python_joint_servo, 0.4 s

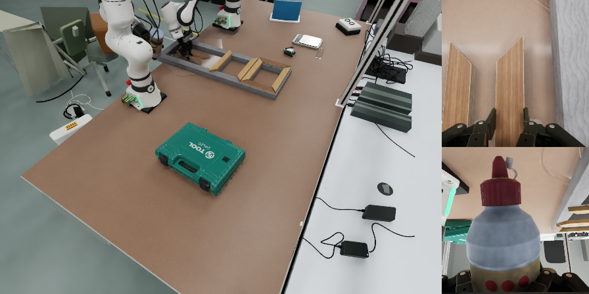R joints 84 7 54 -143 -31 81 -13, -70 -275 203, 91 -10 -41, 11 99 0, 68. L joints -69 40 -31 -113 54 130 -137, -50 -27 30, 31 1 -95, 3 -100 0, 37. Camera 876 -1126 869, -31 51 -80, 86 51 -1
right.servo_j([1.474, 0.117, 0.938, -2.502, -0.541, 1.418, -0.229])
right.gripper.move(0.068)
left.servo_j([-1.208, 0.694, -0.548, -1.967, 0.942, 2.273, -2.388])
left.gripper.move(0.037)

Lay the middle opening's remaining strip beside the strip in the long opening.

right.gripper.move(0.030)
left.servo_j([-1.216, 0.716, -0.538, -1.950, 0.953, 2.277, -2.395])
left.gripper.move(0.060)
